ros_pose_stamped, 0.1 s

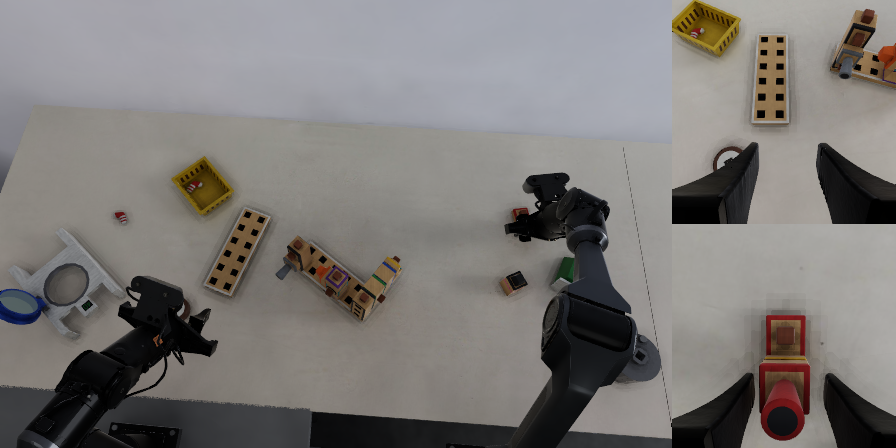R 477 -433 31, 24 5 -97, 17 -99 -1, 55. L 234 217 161, 58 -20 -79, -33 -94 -1, 44. Camera 71 -36 966, 39 2 -92, 6 -100 0
right_pose: {position: {x: 0.4765, y: -0.4327, z: 0.0308}, orientation: {x: -0.989, y: -0.084, z: -0.124, w: 0.014}}
right_gripper: {position: 0.0546}
left_pose: {position: {x: 0.2345, y: 0.2166, z: 0.1605}, orientation: {x: 0.931, y: -0.161, z: 0.322, w: 0.052}}
left_gripper: {position: 0.0439}

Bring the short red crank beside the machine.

right_pose: {position: {x: 0.4811, y: -0.4290, z: 0.0325}, orientation: {x: -0.987, y: -0.091, z: -0.131, w: 0.012}}
right_gripper: {position: 0.0555}
left_pose: {position: {x: 0.2345, y: 0.2168, z: 0.1606}, orientation: {x: 0.931, y: -0.161, z: 0.322, w: 0.051}}
left_gripper: {position: 0.0440}
